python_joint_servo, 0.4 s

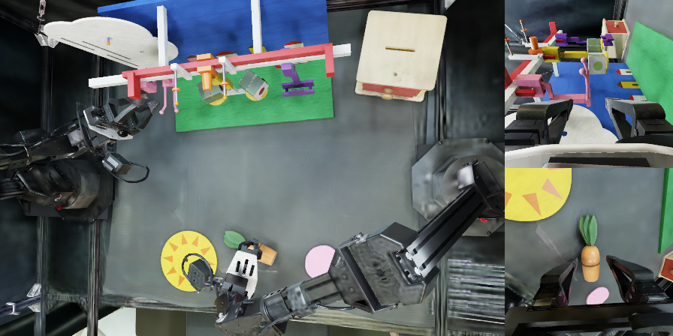R joints 29 38 -17 -25 79 54, -159 -10 39, 44 6 -90, 87 -30 40, 57. L joints 45 -9 77 23 -71 80, 178 182 182, 39 -92 -1, -2 0 -100, 40. Camera 1 -209 875, 5 23 -97, 1 -97 -23
right.servo_j([0.505, 0.672, -0.305, -0.435, 1.386, 0.935])
right.gripper.move(0.057)
left.servo_j([0.782, -0.152, 1.341, 0.406, -1.239, 1.405])
left.gripper.move(0.040)

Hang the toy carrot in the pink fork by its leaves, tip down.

right.servo_j([0.499, 0.679, -0.287, -0.442, 1.364, 0.948])
